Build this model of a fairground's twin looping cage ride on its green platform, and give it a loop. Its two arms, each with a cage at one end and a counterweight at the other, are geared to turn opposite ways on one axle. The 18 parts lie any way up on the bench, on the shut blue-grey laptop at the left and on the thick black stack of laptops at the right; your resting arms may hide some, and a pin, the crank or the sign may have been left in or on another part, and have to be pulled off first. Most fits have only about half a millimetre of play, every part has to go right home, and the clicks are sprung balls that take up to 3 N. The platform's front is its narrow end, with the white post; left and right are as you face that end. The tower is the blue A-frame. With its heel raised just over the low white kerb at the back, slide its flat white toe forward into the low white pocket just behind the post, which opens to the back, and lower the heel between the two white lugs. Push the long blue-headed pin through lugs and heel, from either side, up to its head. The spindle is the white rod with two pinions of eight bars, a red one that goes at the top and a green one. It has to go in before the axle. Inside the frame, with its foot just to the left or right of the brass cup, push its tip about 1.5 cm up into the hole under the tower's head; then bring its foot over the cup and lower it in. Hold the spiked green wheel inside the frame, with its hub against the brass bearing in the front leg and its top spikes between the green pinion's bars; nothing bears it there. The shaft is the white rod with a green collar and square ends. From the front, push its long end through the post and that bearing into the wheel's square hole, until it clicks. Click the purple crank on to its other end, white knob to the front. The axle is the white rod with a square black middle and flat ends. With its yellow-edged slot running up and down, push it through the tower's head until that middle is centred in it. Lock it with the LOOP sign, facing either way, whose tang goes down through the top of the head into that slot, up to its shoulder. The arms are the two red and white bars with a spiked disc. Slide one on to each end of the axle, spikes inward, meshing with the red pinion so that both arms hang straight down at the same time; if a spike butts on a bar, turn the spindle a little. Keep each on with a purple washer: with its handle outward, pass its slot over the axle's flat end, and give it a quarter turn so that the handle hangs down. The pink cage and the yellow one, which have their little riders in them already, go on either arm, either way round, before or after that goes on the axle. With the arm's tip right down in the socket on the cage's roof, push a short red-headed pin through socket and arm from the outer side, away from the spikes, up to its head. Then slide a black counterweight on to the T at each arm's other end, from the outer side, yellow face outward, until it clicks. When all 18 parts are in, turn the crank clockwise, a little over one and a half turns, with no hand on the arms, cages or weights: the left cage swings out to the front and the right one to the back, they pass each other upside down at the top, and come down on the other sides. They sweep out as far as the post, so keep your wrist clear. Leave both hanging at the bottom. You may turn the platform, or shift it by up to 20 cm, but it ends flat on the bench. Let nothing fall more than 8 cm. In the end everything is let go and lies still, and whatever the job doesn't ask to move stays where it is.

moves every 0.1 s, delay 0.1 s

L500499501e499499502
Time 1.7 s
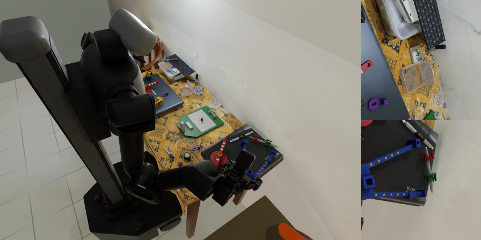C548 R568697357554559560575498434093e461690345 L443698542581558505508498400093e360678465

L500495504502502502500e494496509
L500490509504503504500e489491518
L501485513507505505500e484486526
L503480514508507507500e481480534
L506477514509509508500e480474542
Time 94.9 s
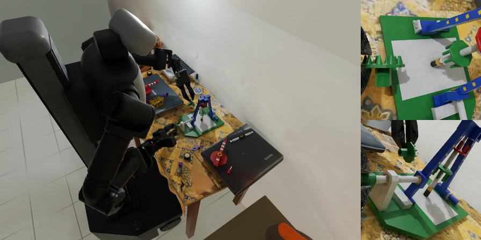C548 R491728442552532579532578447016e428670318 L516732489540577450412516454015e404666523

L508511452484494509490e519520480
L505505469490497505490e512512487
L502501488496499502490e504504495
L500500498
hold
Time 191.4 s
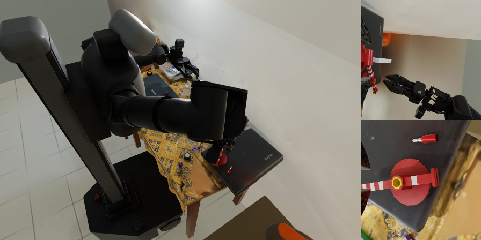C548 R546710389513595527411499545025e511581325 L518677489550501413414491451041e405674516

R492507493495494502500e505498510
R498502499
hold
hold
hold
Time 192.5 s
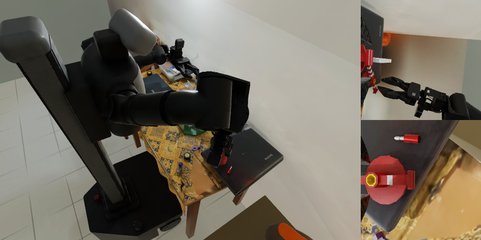C548 R545715388511597523409500541038e515581330 L518677489550501413414491451041e405674516

R501508502
R501507502
R501506502
R501505501
R502505501
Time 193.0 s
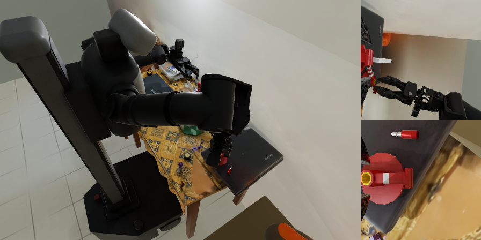C548 R545718388511597524409500541038e517583331 L518677489550501413414491451041e405674516

R502505501
R501505501
R501504501
R501504501
R502504502
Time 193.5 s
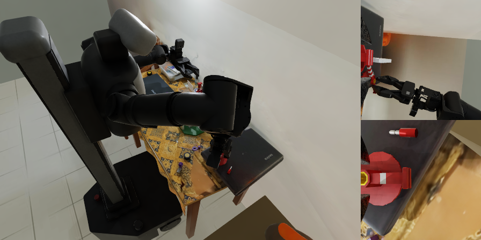C548 R545720389511597524409500541038e518585332 L518677489550501413414491451041e405674516

R501505502
R501505501
R501505501
R502504501
R501502501
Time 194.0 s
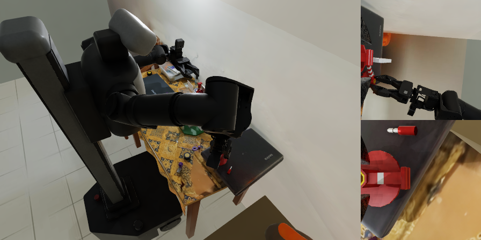C548 R545723389511597524409500541038e520586333 L518677489550501413414491451041e405674516

hold
hold
hold
R501500500500500500461
R501500500500499500461
R500500500500500500471
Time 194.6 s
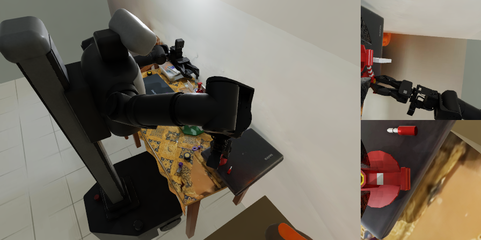C548 R545723389511597524409500541024e519586333 L518677489550501413414491451041e405674516

R500500500500500500477
R500500500500500500477
R500500500500500500477
R500477500
R500453500
R504439503
R504438503
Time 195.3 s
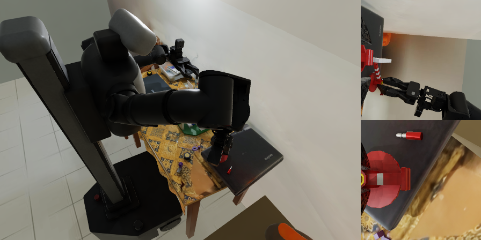C548 R545708389510597523409499541024e514579331 L518677489550501413414491451041e405674516

R503462502
R504486502
hold
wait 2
R501499501501502500490e499501497
R508494504505509499490e495506487
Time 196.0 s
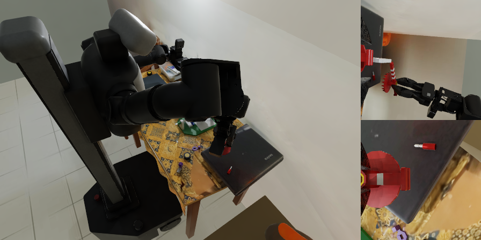C548 R546699390511597524409500541024e508573328 L518677489550501413414491451041e405674516

R517488508511519497490e491513473
R524484510515527496490e487521463
R524482510517531498490e485529459
R521483510518533502490e485537459
R516485510518533506490e487543463
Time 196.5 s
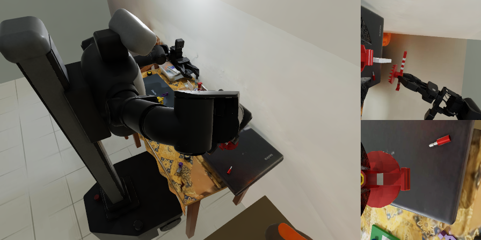C548 R556692394528588537439487578024e503585313 L518677489550501413414491451041e405674516

R508489511516531509490e489546470
R500493513513526511490e493546478
R492497516511519512490e496541485
R491498515509513511490e498533491
R494498510505507507490e499520496
